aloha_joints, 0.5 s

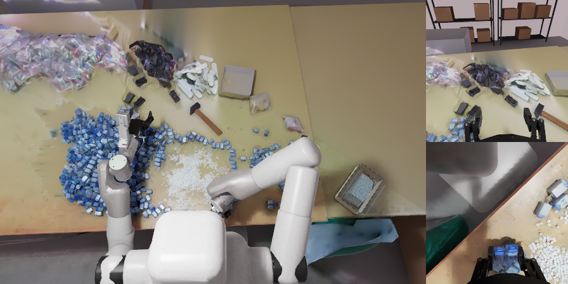R joints 106 15 -137 -124 41 35 24, 207 -72 46, -4 4 -100, 70 72 0, 38. L joints -10 14 -2 -116 -18 51 -1, 566 233 264, 95 -14 -26, -14 -99 3, 70. Camera 22 -42 1291, 38 -1 -93, -3 -100 0
[-0.183, 0.242, -0.031, -2.023, -0.323, 0.895, -0.025, 1.00, 1.855, 0.265, -2.396, -2.168, 0.721, 0.618, 0.425, 0.55]

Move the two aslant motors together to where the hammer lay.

[-0.183, 0.242, -0.031, -2.023, -0.323, 0.895, -0.025, 1.00, 2.007, 0.435, -2.590, -2.114, -0.281, -0.212, 0.630, 0.51]
